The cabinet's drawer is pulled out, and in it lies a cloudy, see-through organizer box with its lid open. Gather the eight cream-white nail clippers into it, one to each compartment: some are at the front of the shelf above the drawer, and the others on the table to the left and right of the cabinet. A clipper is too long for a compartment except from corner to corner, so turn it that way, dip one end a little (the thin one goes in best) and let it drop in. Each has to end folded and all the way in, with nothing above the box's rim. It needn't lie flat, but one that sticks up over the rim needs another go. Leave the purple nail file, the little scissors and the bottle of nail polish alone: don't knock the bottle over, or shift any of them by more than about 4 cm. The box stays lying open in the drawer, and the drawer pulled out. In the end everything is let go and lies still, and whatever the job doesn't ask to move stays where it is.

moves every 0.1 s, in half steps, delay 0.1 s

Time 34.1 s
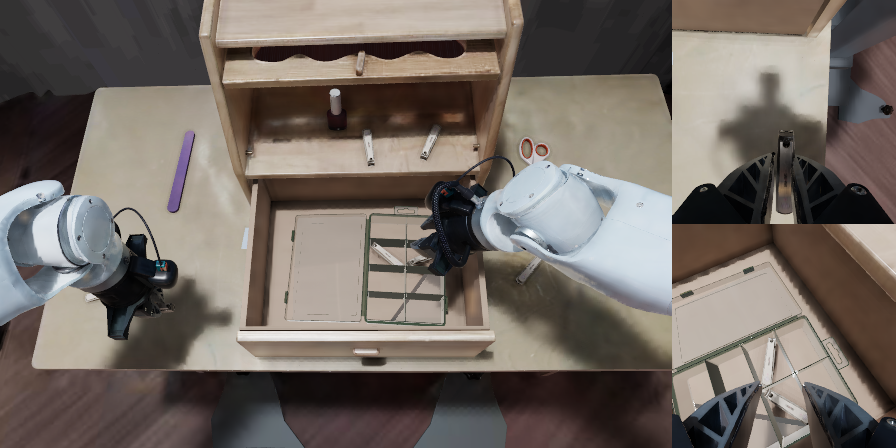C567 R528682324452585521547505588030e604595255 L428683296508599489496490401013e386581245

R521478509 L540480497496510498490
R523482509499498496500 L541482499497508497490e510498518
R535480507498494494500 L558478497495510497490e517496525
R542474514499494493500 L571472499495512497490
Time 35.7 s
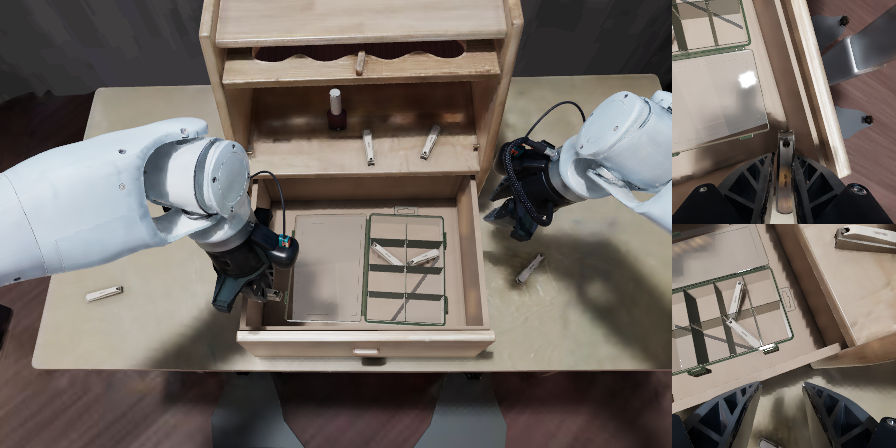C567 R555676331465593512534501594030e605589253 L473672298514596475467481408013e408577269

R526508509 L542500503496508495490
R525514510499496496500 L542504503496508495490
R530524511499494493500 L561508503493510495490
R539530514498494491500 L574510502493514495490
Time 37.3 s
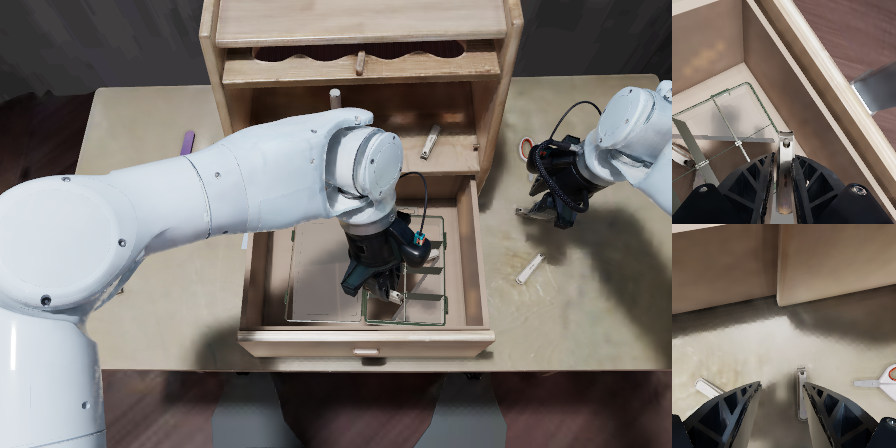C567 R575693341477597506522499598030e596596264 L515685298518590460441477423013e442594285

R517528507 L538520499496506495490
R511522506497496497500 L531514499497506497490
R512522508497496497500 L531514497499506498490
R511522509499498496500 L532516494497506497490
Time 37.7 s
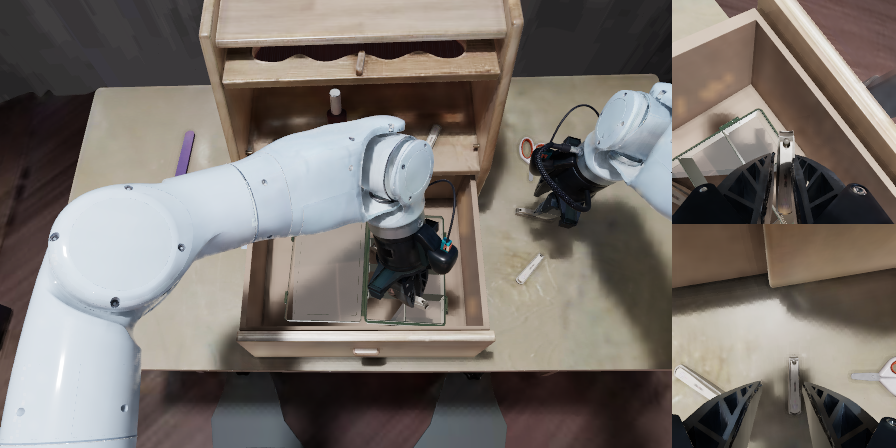C567 R579698343479598505519499598030e593600267 L523688297519588457437477426013e451599286

R510518505 L524512497
R505514503497498497500 L519510497499502498490
R505512503 L516506497
R503510503 L513506497499504498490
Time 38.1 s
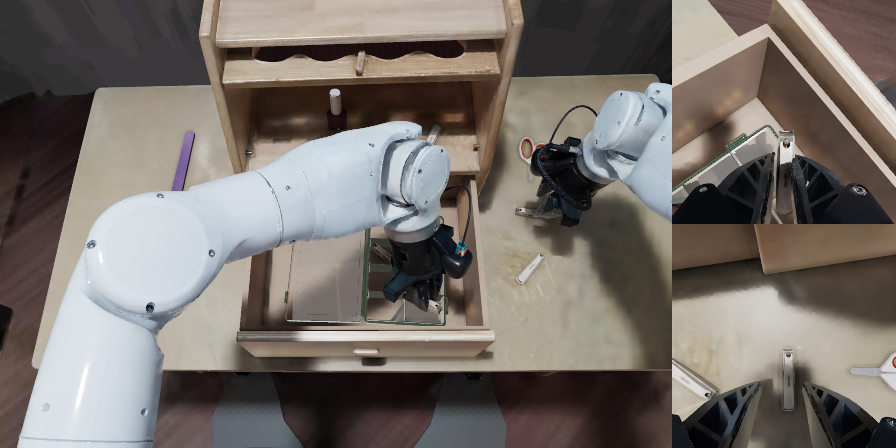C567 R581701344482598504519500598030e590602269 L527691297519587455436477427013e455602286

R503510503500498497500 L513506497
R501510502 L513508497
R501510504 L514506498499504498490
R503508503 L509504498e520498496
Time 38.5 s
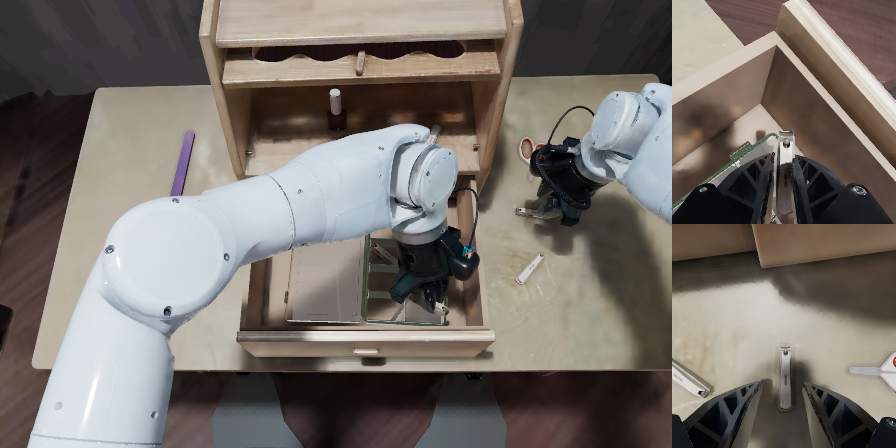C567 R582702345483598504518499598030e589603270 L530692296519587454434477429013e458603285

R497504500 Le511492498
R496502498 L497500503
R496502498
R496502498
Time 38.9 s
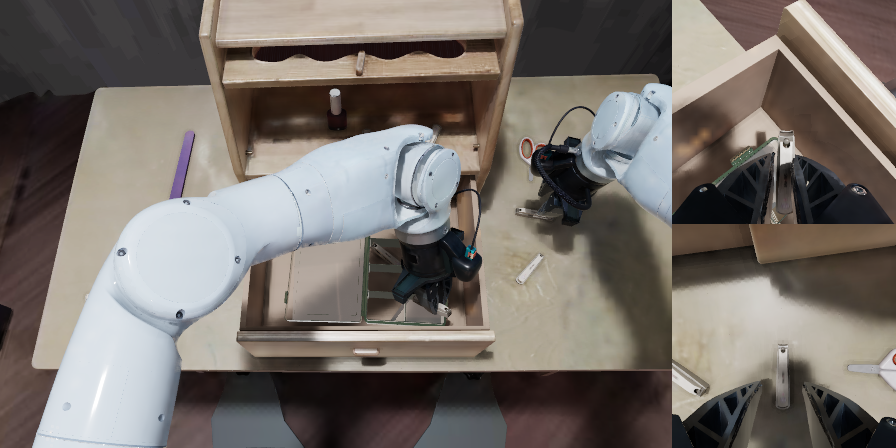C567 R582702345483598504518499598030e588604270 L531692296519587454433477429013e460603285

R497502500
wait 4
R497512500499498496494 L501522502
R497522503499500493494 L503542503501498502490
R498518501 L498532501
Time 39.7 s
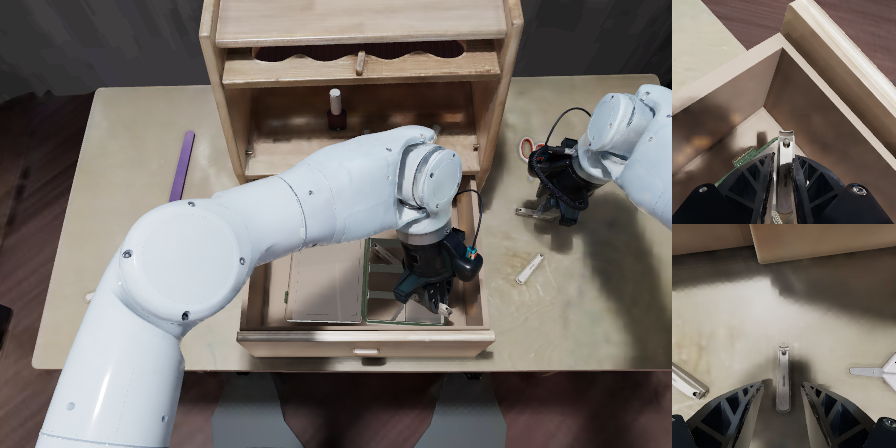C567 R581705345485599503517500598025e587605271 L531696296519587454433477429013e461605284

R503522500498500494500 L497526503
R503530503498500491500 L497530505
R500532500498500491500 L494534502
R502524499499500493500 L497524503
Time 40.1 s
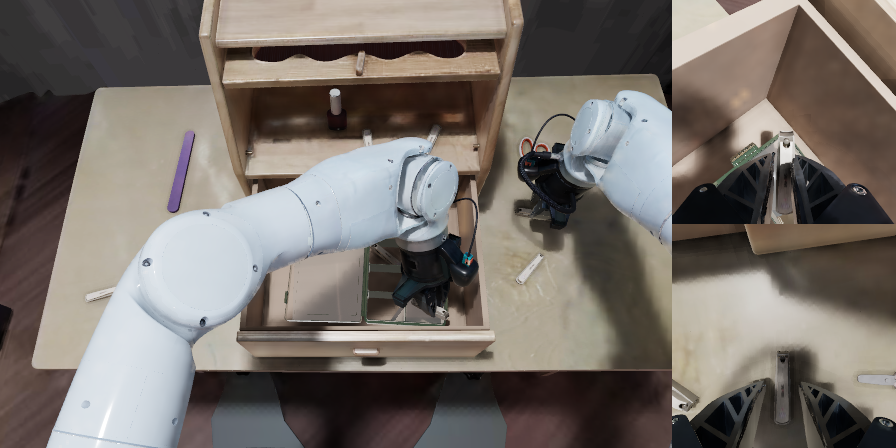C567 R581710345489599502517500598025e584608273 L531701297519587454434477429013e463608284

R503518500 L498514504
R503516500 L498508507
R503516500 L497506505
R501514502 L497506505
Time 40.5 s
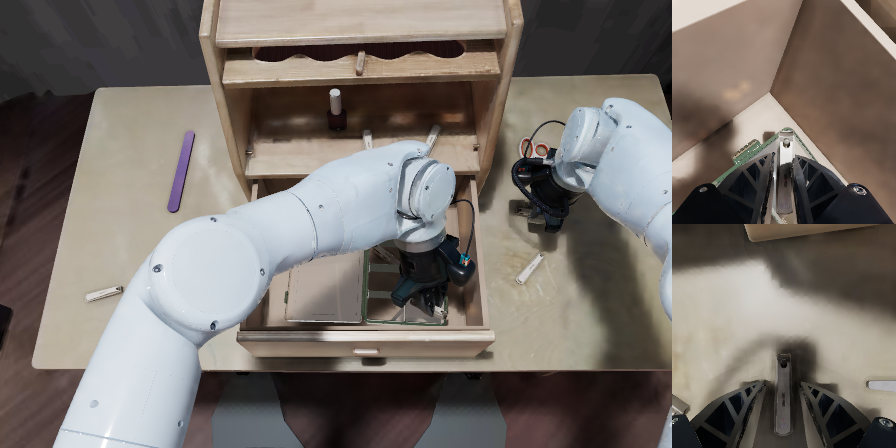C567 R581713345491600502517500598025e582610274 L531703298519587455434477429013e463610284

R498514501 L493504504
R498514501 L489504502
R498508501500500500476 L489502502498500501514
R498502501500500500476 L494502502498500501505
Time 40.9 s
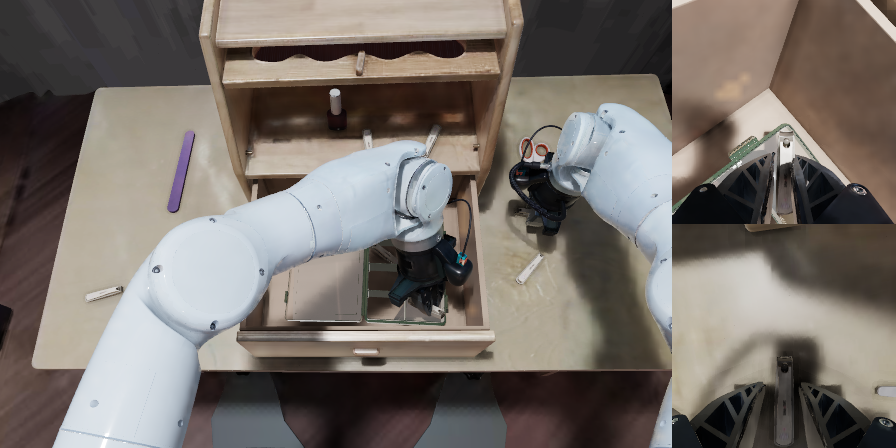C567 R581716345492600501517500598013e581612274 L529703298519587454434477429014e463611284

R498498501500500500488
R500498500500500500489
R500498500500500500489
hold
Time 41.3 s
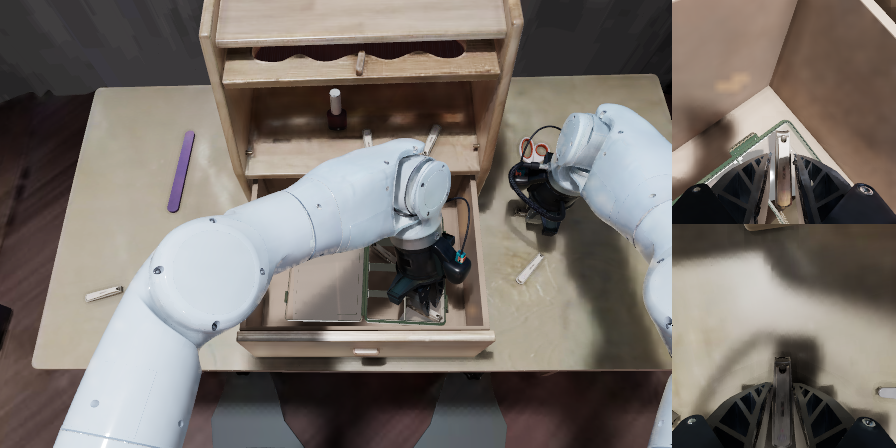C567 R581715345492600501517500598013e582610274 L529703298518587454434476429018e461609284

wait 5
R501486502 L498480504
R501472502 L494460508
R497450497505502503490 L466436516504490502522
R494438490507504505490 L439422515507482505522
R490440488507504505490 L433434511505484503513
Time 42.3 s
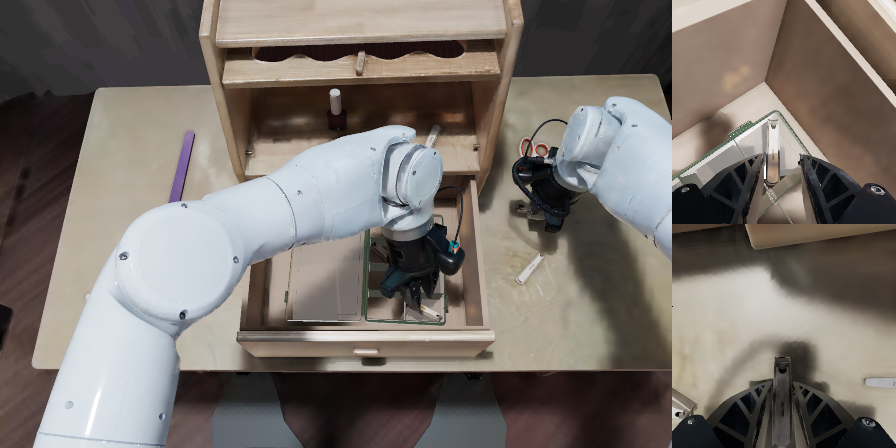C567 R580707344490599504520498598013e586605271 L521693302520588458440477423037e454602285

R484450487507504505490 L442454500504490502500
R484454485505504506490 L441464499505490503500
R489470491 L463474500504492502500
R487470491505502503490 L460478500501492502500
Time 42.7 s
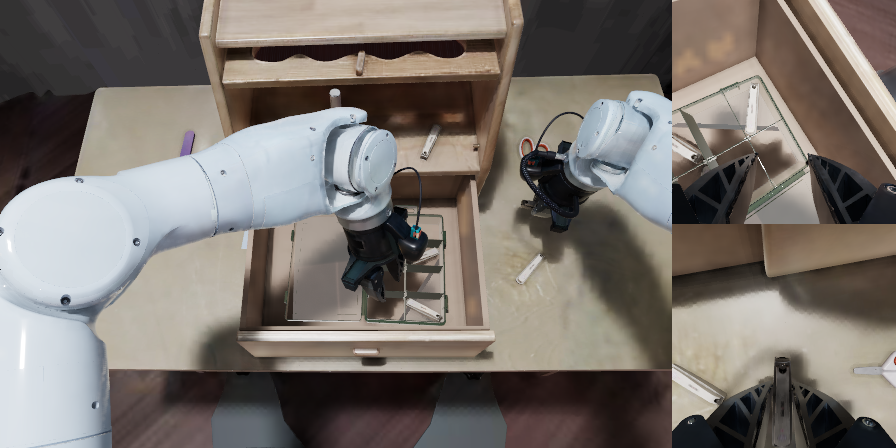C567 R578698342487599507522496597013e595597265 L510685303521590463446479418039e439592285

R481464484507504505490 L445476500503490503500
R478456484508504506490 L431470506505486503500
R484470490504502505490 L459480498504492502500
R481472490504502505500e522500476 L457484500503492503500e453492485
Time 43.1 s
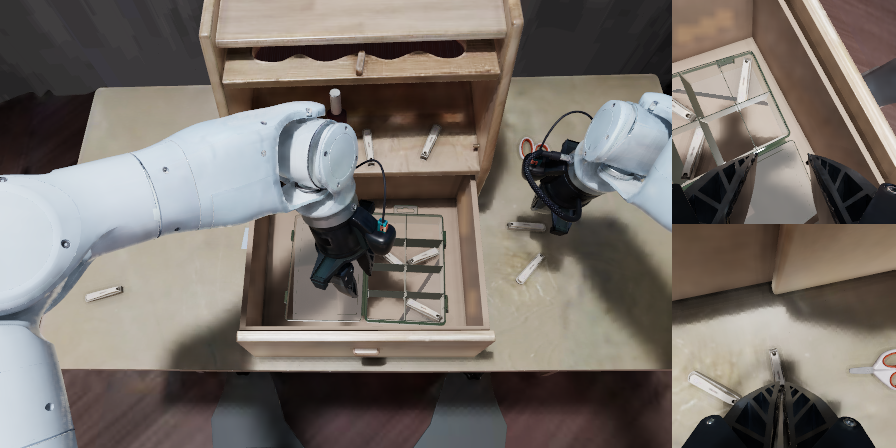C567 R575691339484598512525493597000e599594261 L499681304522591466453480414039e429588282

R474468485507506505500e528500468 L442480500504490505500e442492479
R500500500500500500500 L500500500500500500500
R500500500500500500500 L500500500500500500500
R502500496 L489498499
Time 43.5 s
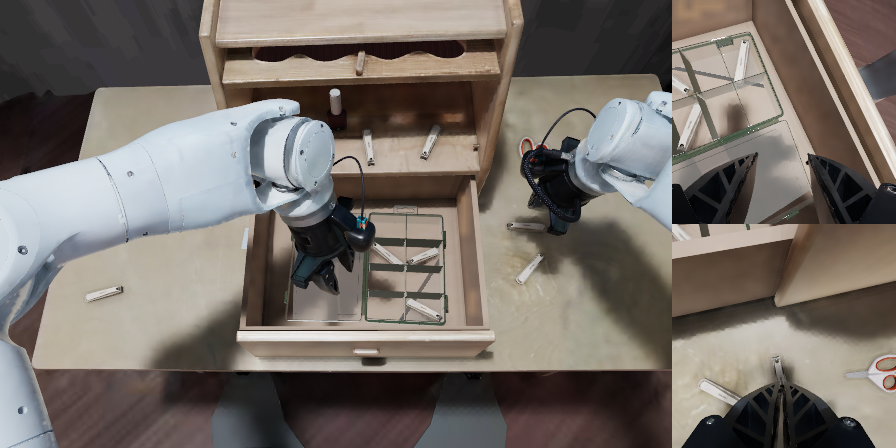C567 R573688338484598514528491596000e602593258 L494680303521592467456479412039e424587281

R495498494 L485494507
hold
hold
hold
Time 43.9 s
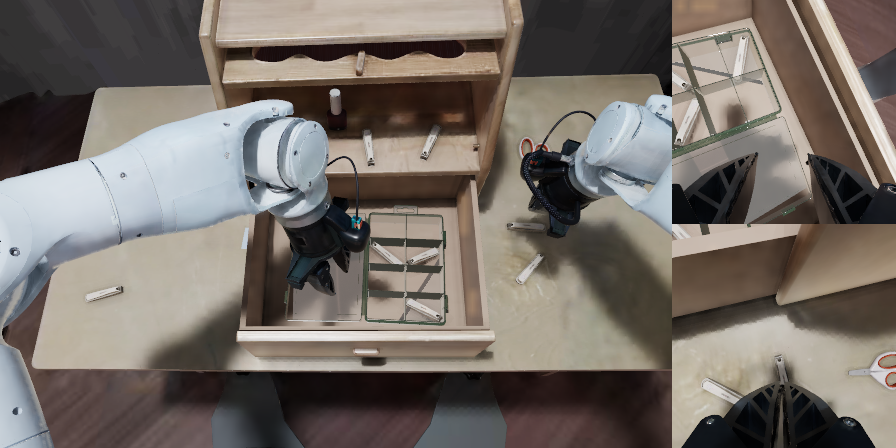C567 R573688337484598514528491596000e602593257 L493680304522592468457480412039e421586279

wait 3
R501502502500500500530 L480492501501496502500
R501504502500498500530 L460484503503492500500
R503506500500498500520 L439482505504488502500
R502508499497498500500 L430482505504486505500
R503510497 L429482503504486505500
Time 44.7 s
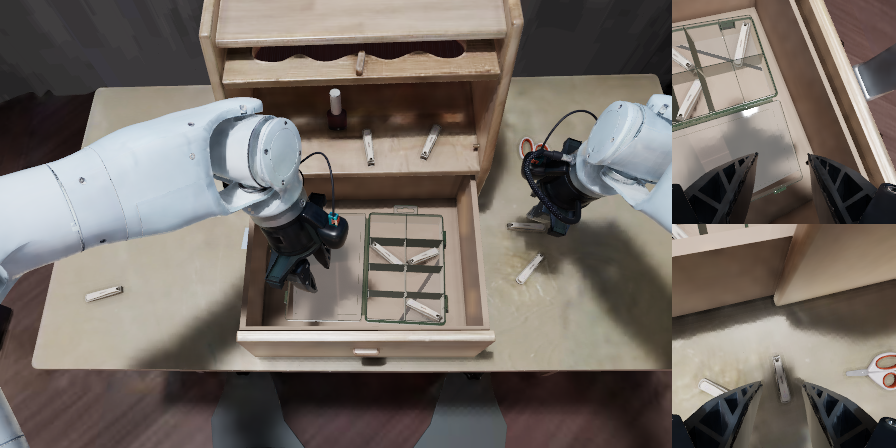C567 R573688338483598514527491596029e602593258 L480675305523594473466482408039e413584275

R503508497 L456490501501490502500
R503508497499496498500 L453494501501490502500e459506474
R503510497 L436494502504488502500
R505512496497496500500 L429492503504484502500
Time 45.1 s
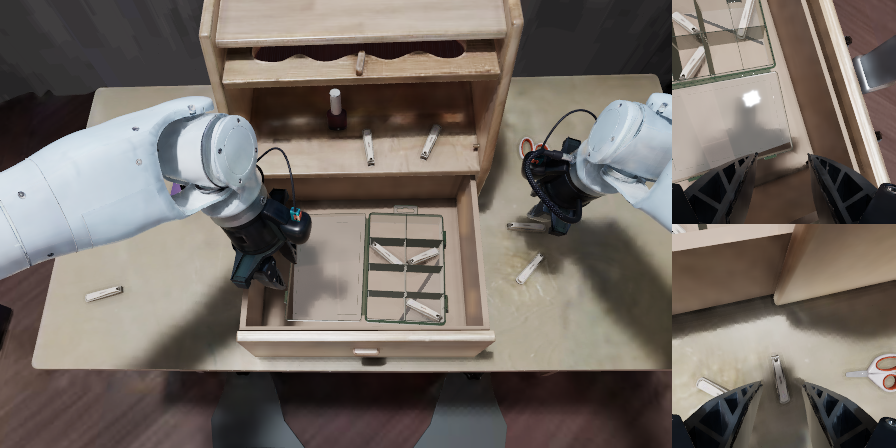C567 R573689338483598514526491596029e602594258 L470674306524594477473483405039e405583269

R503512495 L455494500503490503500
R505512496496498498500 L452500502503490503500
R505514496496496498500 L436504502504488502500
R506514498 L425508504504484502500
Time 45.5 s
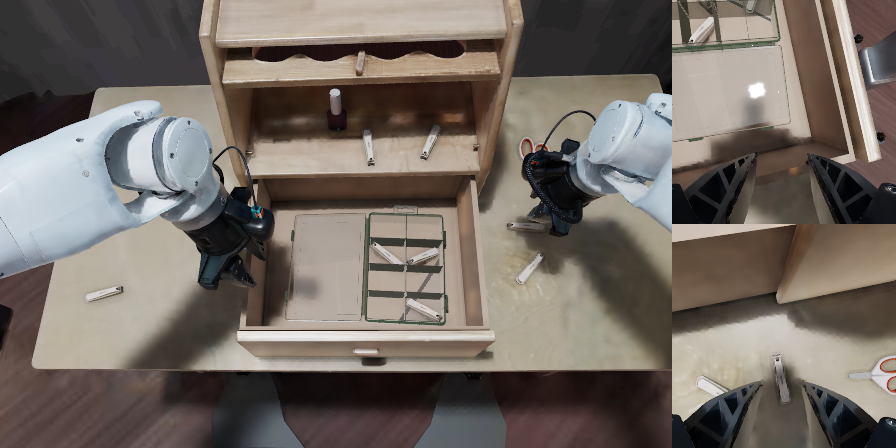C567 R573690338482598512523492597029e601594259 L459673307524595482482486403039e397583263

R505512496 L453506501503490503500
R505512496499496498500 L453510501503492503500
R505514496497494500500 L439514503503488503500
R505516496496494498500 L426518503503484503500e465526459
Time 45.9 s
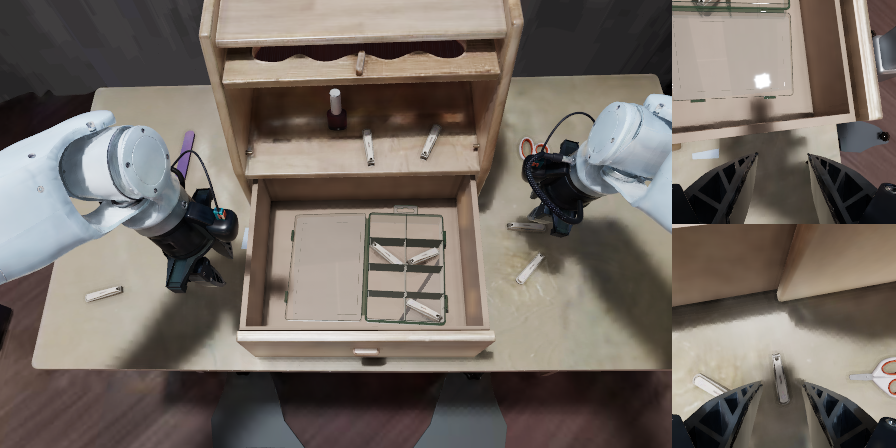C567 R574692338482598511521493598029e600595260 L445675307523596487491488401039e391585255

R505514496 L452512502503490500500e475522471
R505514496497496500500 L454516502503490500500
R506516498497494500500 L440524504503488503500
R507518496496494498500 L429528503503484503500
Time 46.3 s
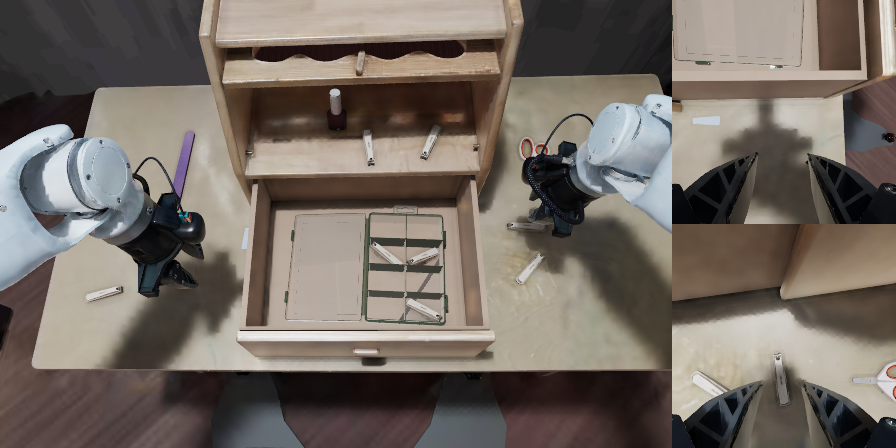C567 R575693339482598510518494598029e599596261 L436678308523597490498490400039e386588250

R505514496 L453520504501490502500
R506512498496496498500 L453522501501490502500
R506514498496496498500 L440530504503488503500
R506518498496496498500 L429538501503484503500
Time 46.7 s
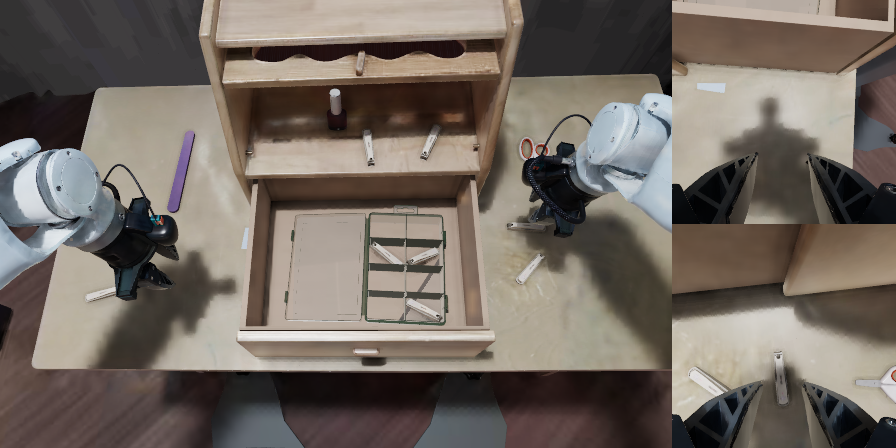C567 R575695339482598507515495599029e598597262 L424684309522598495508493401039e383591245

R505514496 L453524501501490502500e489520481
R505514496499496498500 L453526498501490502500
R505516496499494498500 L444530503501488502500
R506518498496494498500 L430538502503486503500
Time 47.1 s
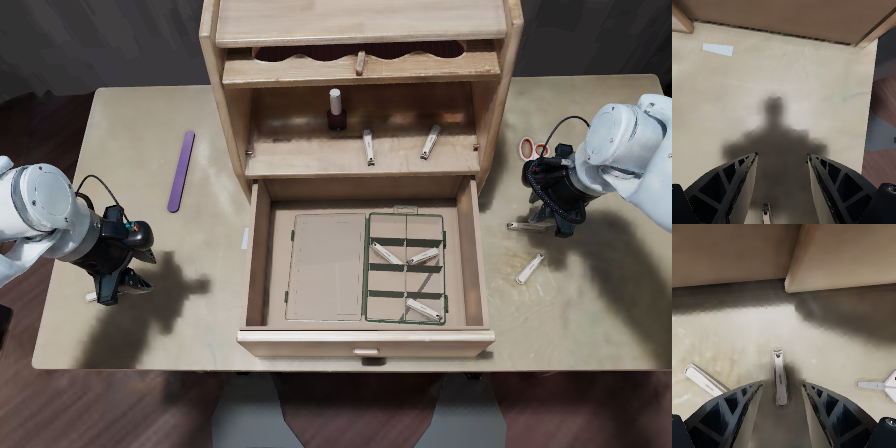C567 R576697339482598506512496599029e597598264 L413689310521598499515495401039e381594242

R506512498 L450528501501490502500
R506512498497496500500 L452528497500490503500
R505516496497494500500 L443532502503488503500
R506518495496494498500 L433538499501486502500
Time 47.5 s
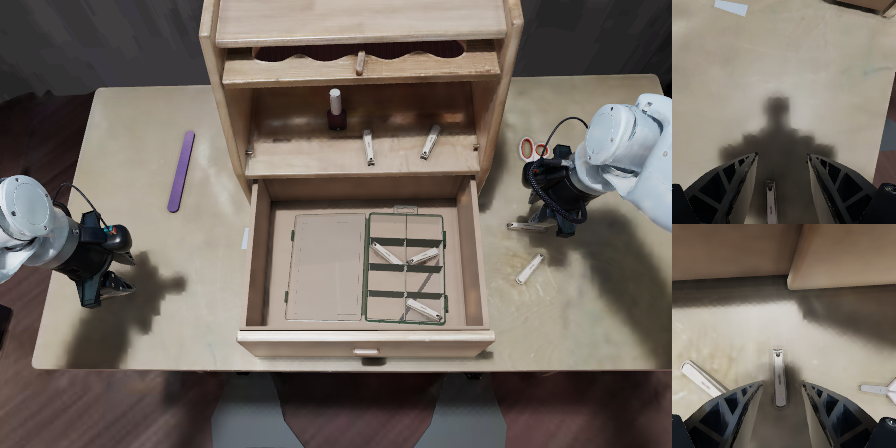C567 R576699339482598505509497600029e595599265 L404694311519598502521498402039e380596240

R505514496 L449528496500490503500
R506512498 L458522497500492503500
R505512496499496498500 L462520499501492502500
R503510495 L462520496501492502500
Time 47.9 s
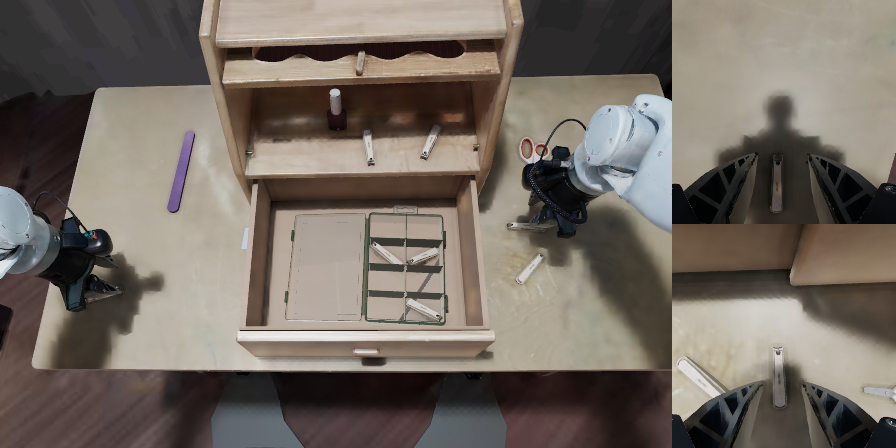C567 R577700339482598503507498600029e594600266 L396698312518598504527499404039e380597240

R502510496 L469516495500494500500
R503510497496498498500 L473514497500494500500
R503508497 L477512498
R503506497 L482510497498496501500
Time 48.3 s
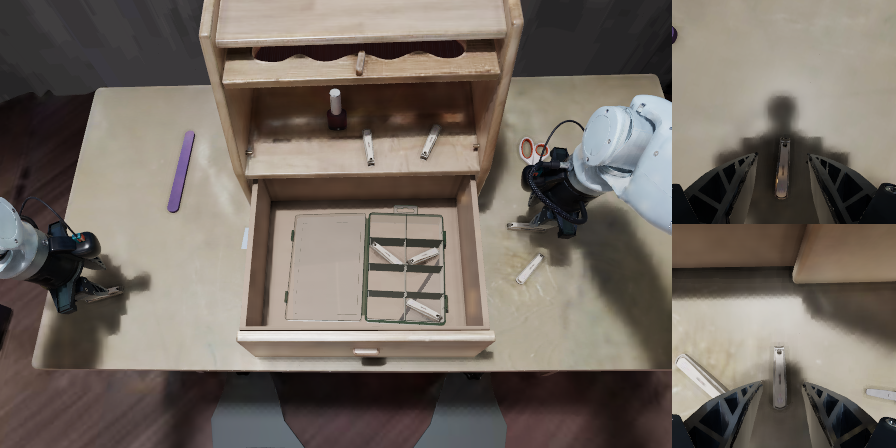C567 R577701340482598502506499600029e594601266 L391701312517598506531500405039e380598239

R502508496 L483510496
R502508496 L483510496500496500500e498512494
R502506496500498500500 L483510496e498512494
L487506498
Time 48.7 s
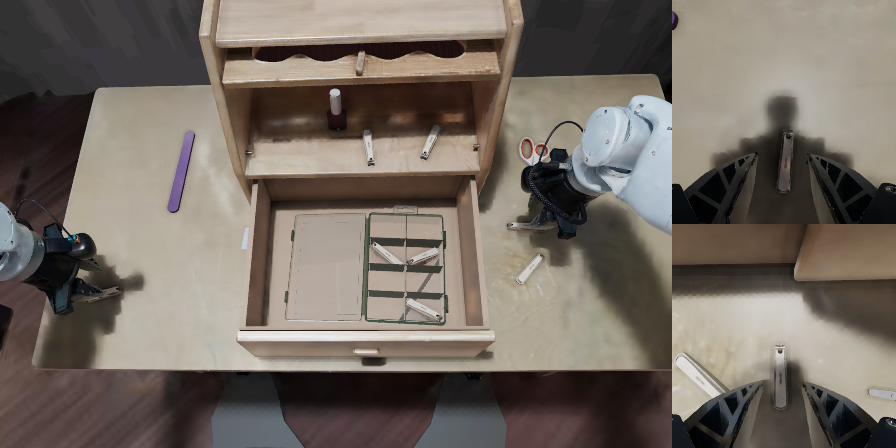C567 R577702339482598502506499600029e593601267 L388702312517598506532500405039e380599239

L493502498
L496502498
L496502498
L497502497
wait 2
R501520502499498498495
R500540503497496500495
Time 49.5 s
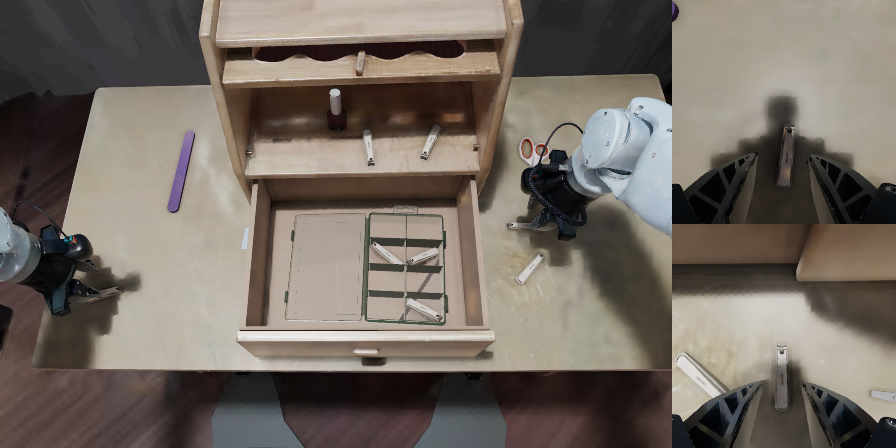C567 R578703339483598502505499600028e592603267 L388702312517598506533500406039e380600239

R494556500
R494558500
R493544498
R494530500
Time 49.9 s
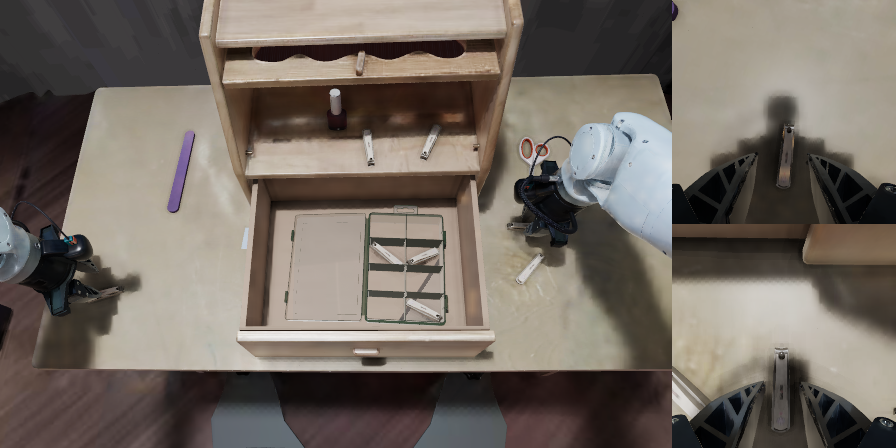C567 R577715339483599500503500600025e589608270 L387702312517598506533500406039e380600239

R494512502500500500475
R494504502500500500475
R496500501500500500488
R496500501500500500488
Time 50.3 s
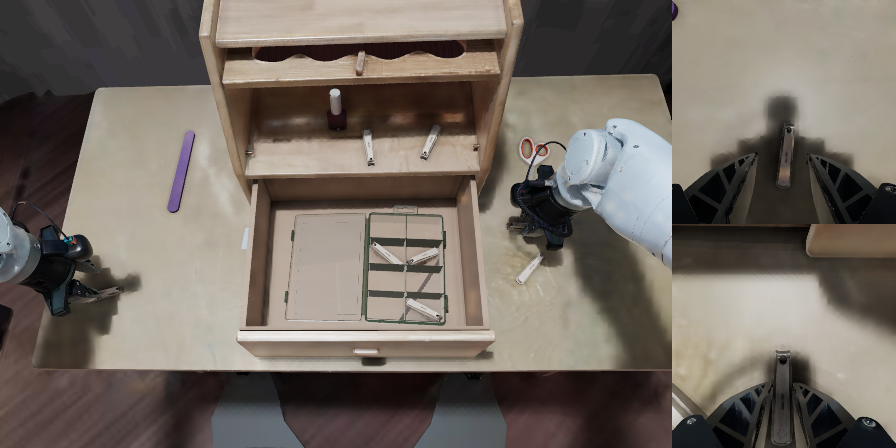C567 R577716339483599500503500600013e589608269 L387702311517598506533500406039e380600239

R496500501500500500488
R494474500501500502490
R493448498503502503490
R486412499507508505490
R475394493508512506490
R457386493512514511490e558452445
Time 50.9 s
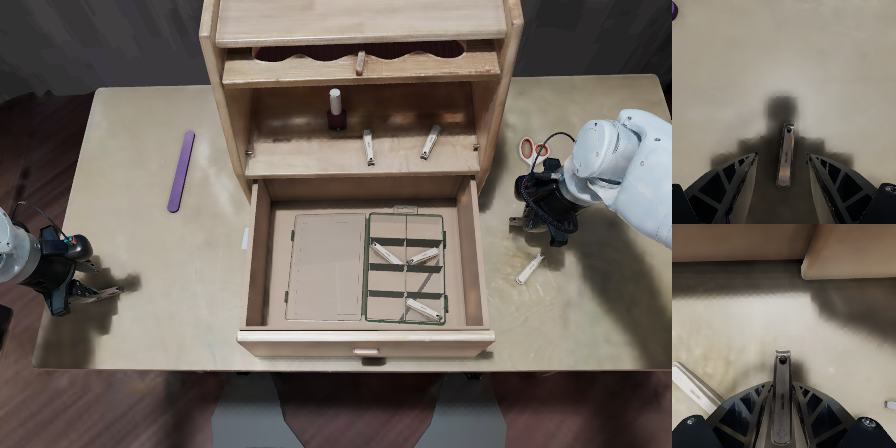C567 R574699337481598505511497599013e597600263 L387702311517598506533500406039e380600239

R445388489513516512490e554466440
R431396488513516512490
R424402489515518514490
R411416489516520513490
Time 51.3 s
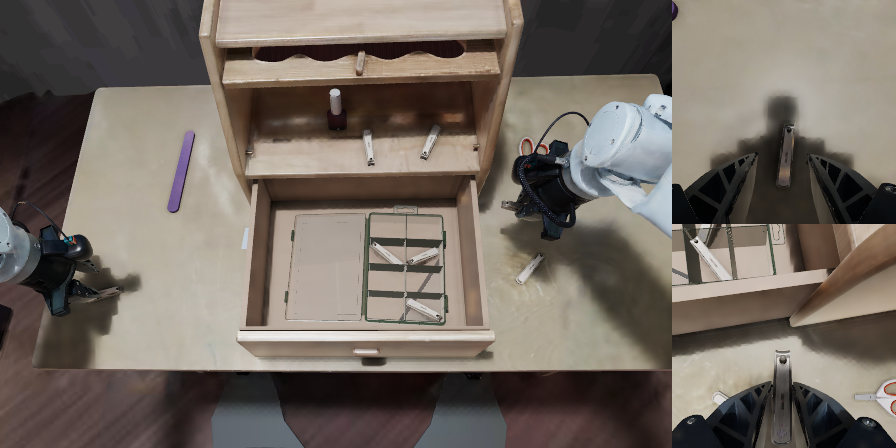C567 R563681335475596515524491597013e604595255 L387702311517598506533500406039e380600239

R404428490516520513490
R406454492513516512490
R421478497512514511490e503524500
R425494496511512509490e498530507
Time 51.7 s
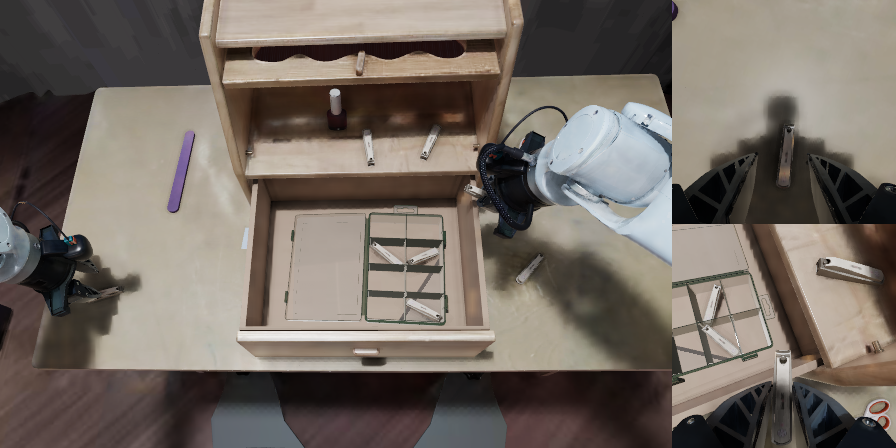C567 R543671334471591531540482590013e607595252 L387702311517598506533500406039e380600239

R449496494507508508490
R451508498505506506490
R441520506508512509490
R426528500506512510490
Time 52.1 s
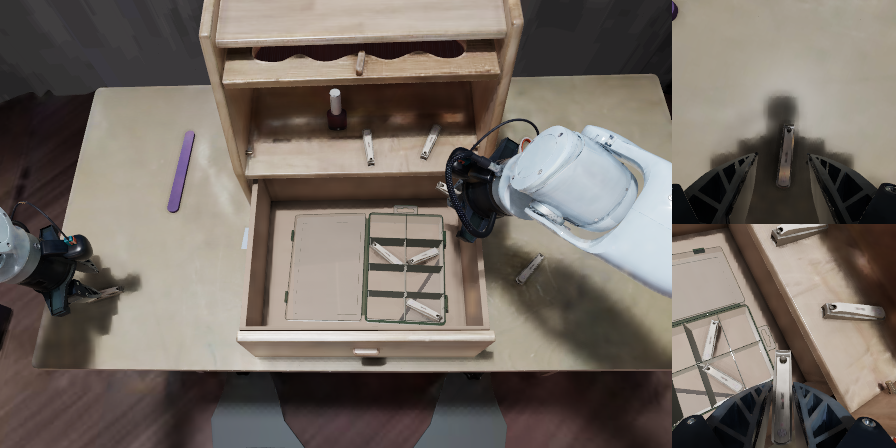C567 R534673335469587538548479586013e605600254 L387702311517598506533500406039e380600239

R453520498504506505490
R456526501504504505490e483510520
R450536509507510508490e477518525
R446546502507510508490
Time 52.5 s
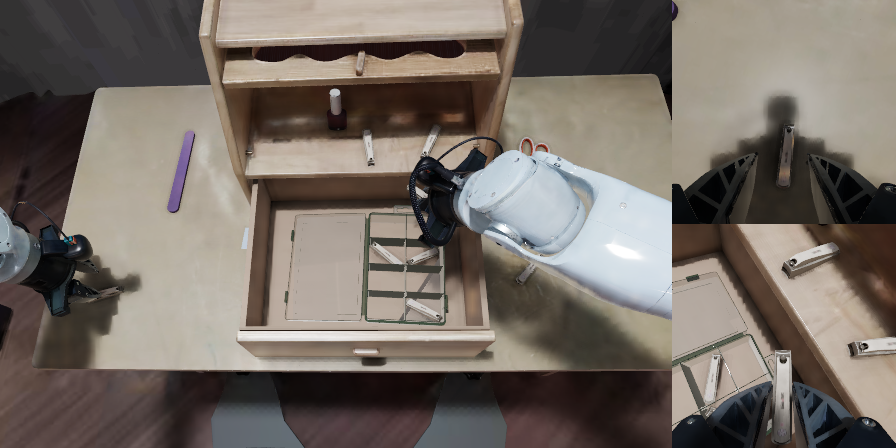C567 R524678337468584545554478581013e602605258 L387702311517598506533500406039e380600239

R465534499504506505490
R470528499502506506490
R471526506505506506490
R476530503503504503490
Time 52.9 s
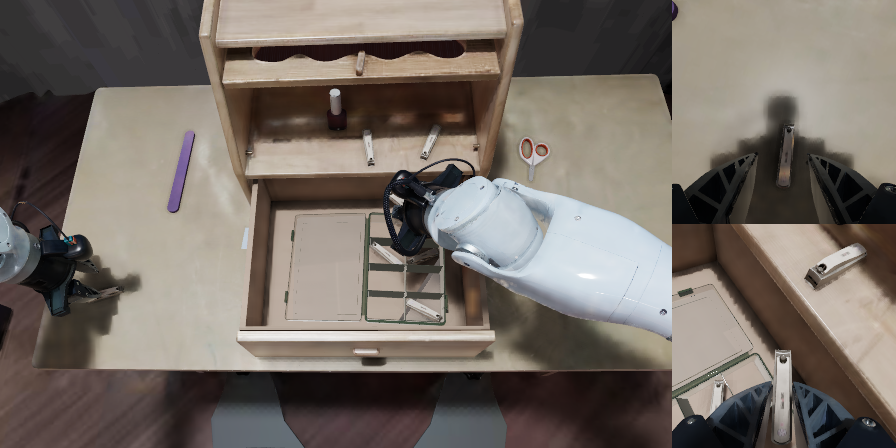C567 R517685337467581549559477577013e598610261 L387702311517598506533500406039e380600239

R480522501501504504490
R484516503501504504490
R489512502501504502490e489500509
R489510502501504502490e491500508
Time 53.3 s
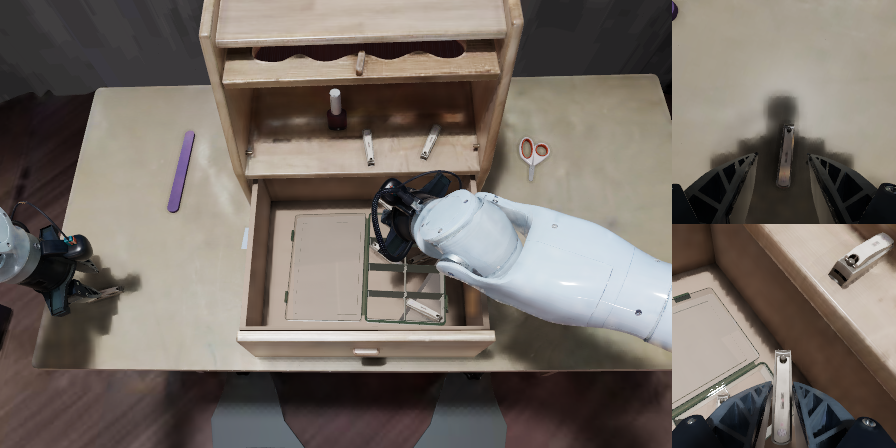C567 R514689338467579551562477575013e596613263 L387702311517598506533500406039e380600239

R490510504
R490512504503502503490
R490512501
R494510500
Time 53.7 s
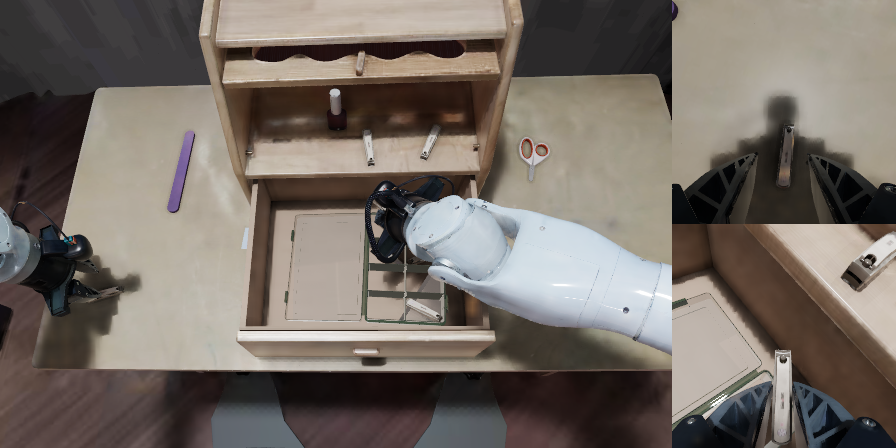C567 R512691338467578553564477574013e595614264 L387702311517598506533500406039e380600239

R497504500
hold
hold
hold
R502520496 L500512500501502502485
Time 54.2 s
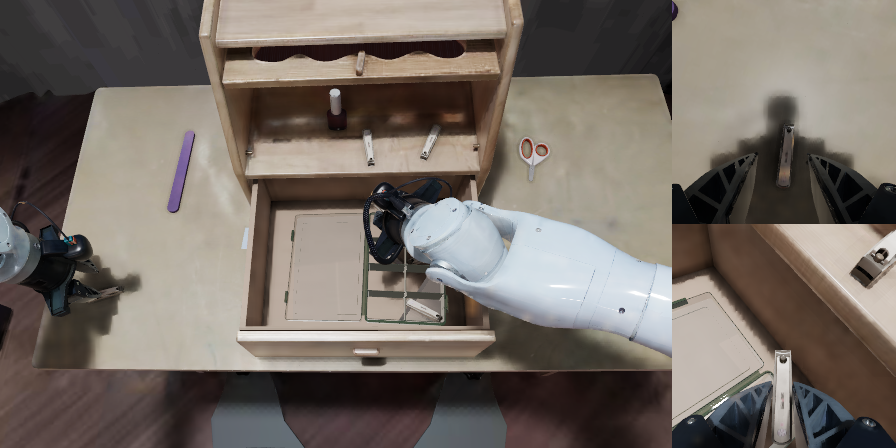C567 R512691338467578553564477574013e594615264 L387702311517598506533500406039e380600240

R503538492 L499522498501506502485
R505546488 L499532496498510501491
R505540490 L497534497498510501500
R505532493 L497530497498508501500
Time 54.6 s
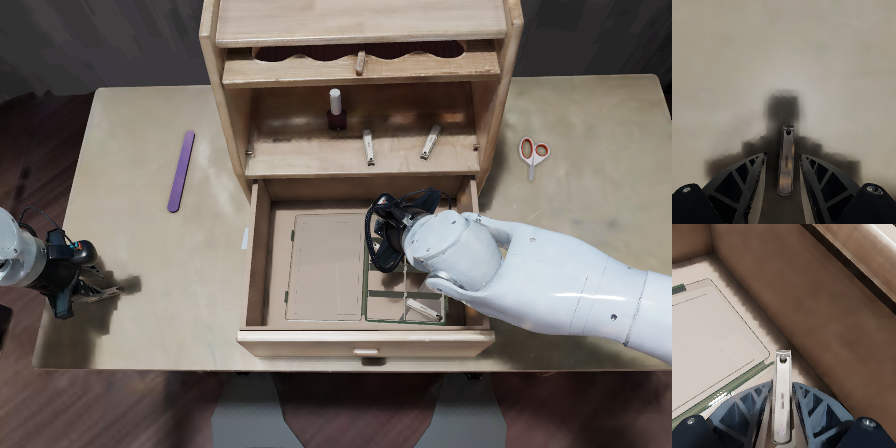C567 R512700337467578553564477574013e594617264 L387708311517598505526501403025e381601242

R503524495 L497522497
R500514494 L500518500
R500506494 L502518499
R500504494 L503516500
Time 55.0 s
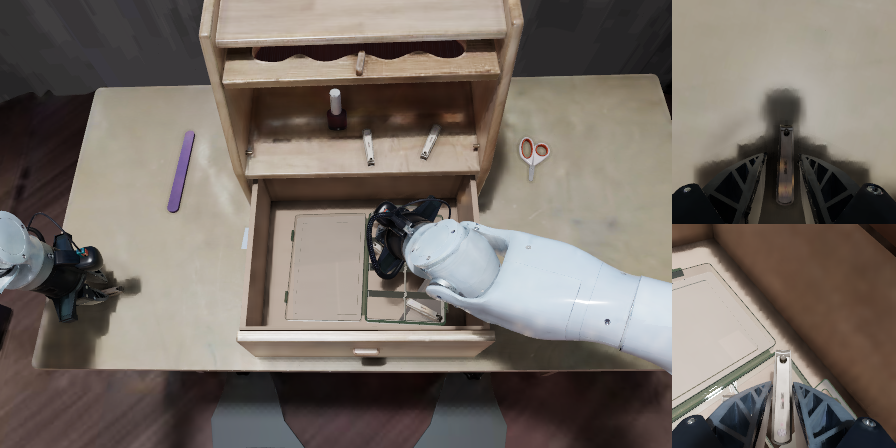C567 R513702336467578553564477574013e594619264 L387712311517599505525500403025e382602244

R500502494 L502514499
R506502495 L501514502
R510502496 L501514502
R507502496502500499514 L502510499500502500475
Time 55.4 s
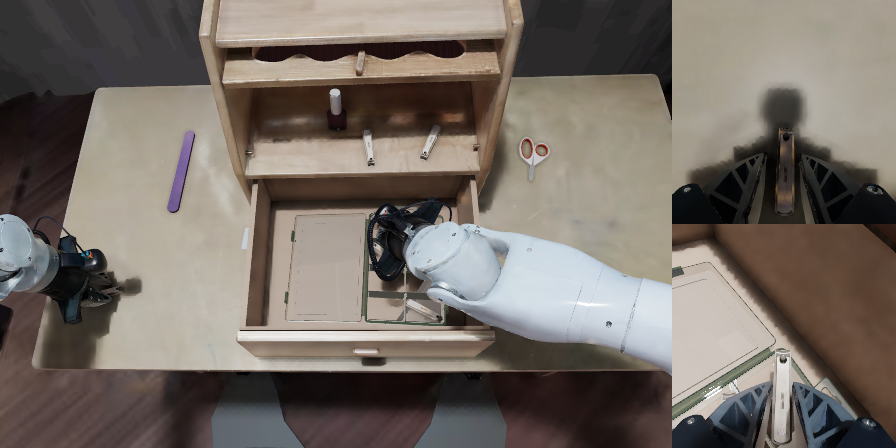C567 R514702336467578553564477574013e594619263 L387714311517599505525500403025e382603245

R503500497502500499505 L500504500500502500475
L500502500500500500488
L500502500500500500488
L500502500500500500488
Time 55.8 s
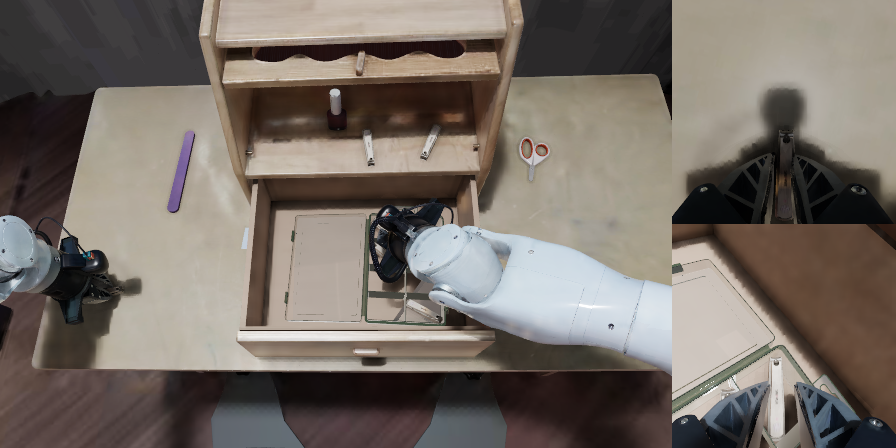C567 R514702335468578554563476573017e595618263 L387715311517598505525501403013e382603245

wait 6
R502488496 L506478500
R505476493 L513454502
R513450491500492500513 L542430512505496496490
R522430492499484498513 L567418516508496493490
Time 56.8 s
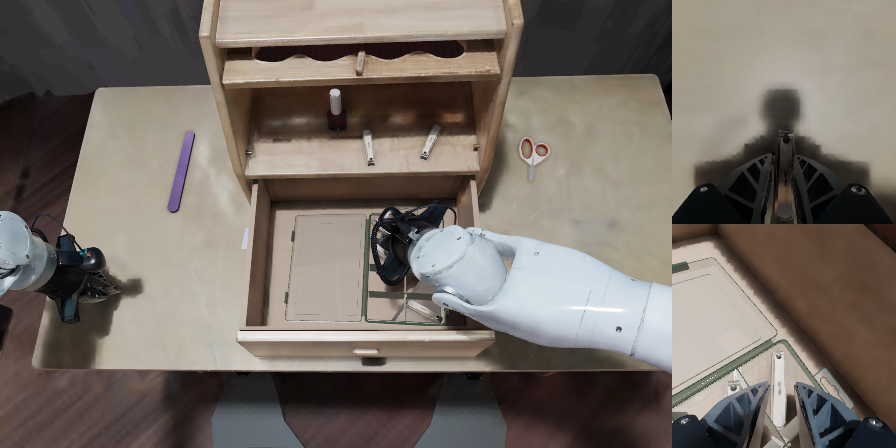C567 R516697332466579550560477577026e598614260 L392706311517598506527501404013e381600241

R536426495499478496507 L585420519509498495490
R544432496498474494500 L594426520509496495490
R547446499498478494500 L585440516508498493490
R539458503499482496500 L571452515506498495490
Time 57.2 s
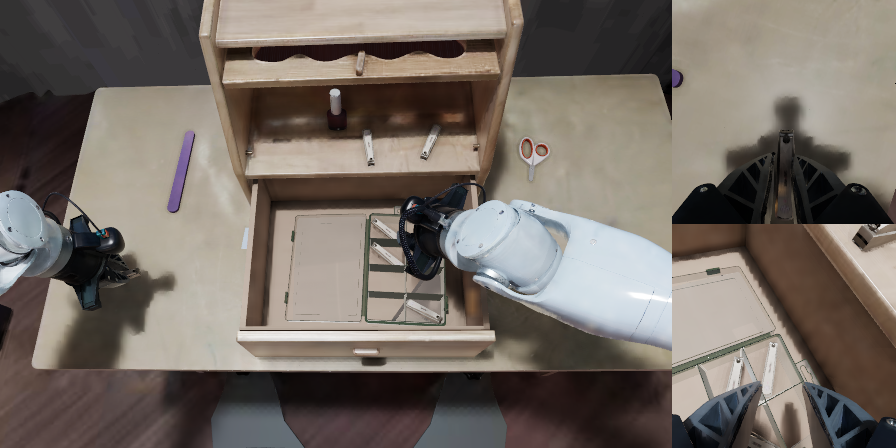C567 R523686330461582543546477586030e604606256 L407694314520598510530504405013e379598237

R534466500499482496500 L566458512506498498490
R522478504500490497500 L543472510e499506496
R524480506499490498500 L546474510505500496490e500506500
R528478499497484497500e511492485 L555472508505496496490
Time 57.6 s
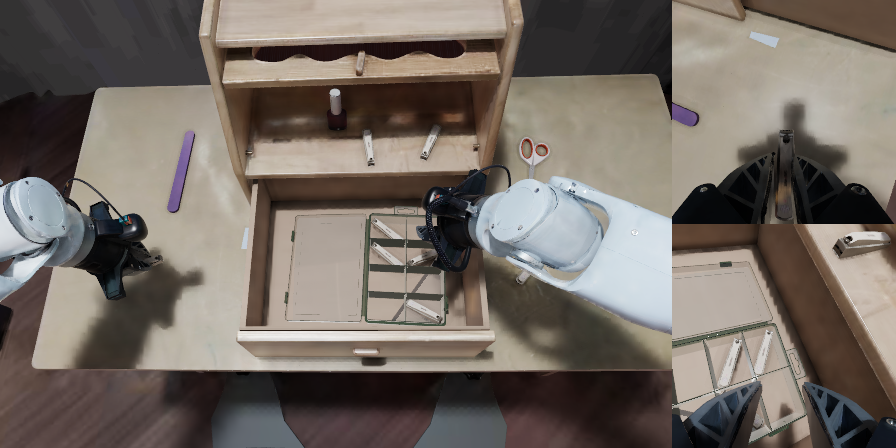C567 R529681329458584535534479592030e607601252 L418687316521597514533506406013e379598238

R539472506499484496500e511490482 L569464512506498495490
R521478506500492500500 L545474509
R522482507500492497500 L543478507504500499490
R527484501499484496500 L557474511504496499490
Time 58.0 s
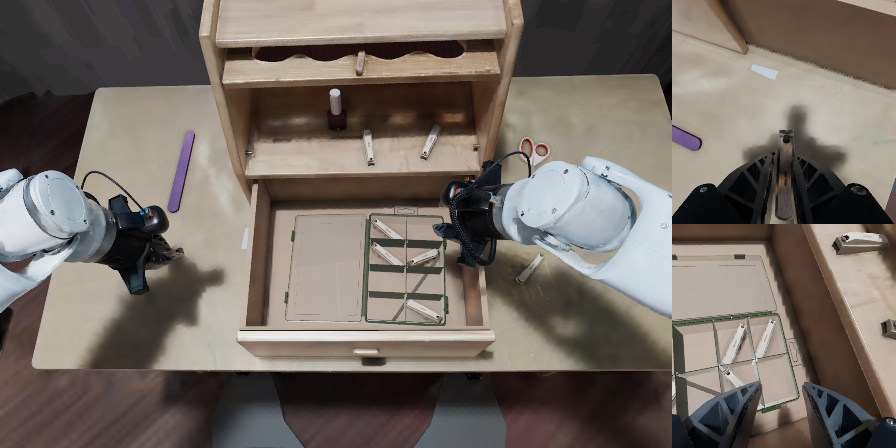C567 R533678328457585530526480594030e608600249 L426684317522596516535508407013e380597240

R535480504499482496500 L574466512505498496490
R524488503499490498500 L543478507
R524490506500490497500 L545482506506500498490
R528490499497484497500 L559480510506498498490
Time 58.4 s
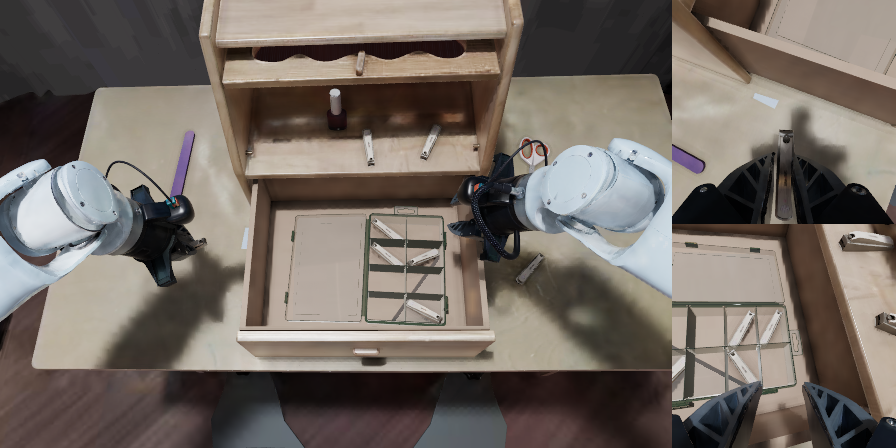C567 R538676328456586524514481597030e609597248 L437679320523595520537510408013e382597244

R537486503497482497500 L576476508505500496490
R525492505500490497500 L545484506
R522496504499492496500 L545486506503500497490
R528496499499484496500 L560484511505496496490
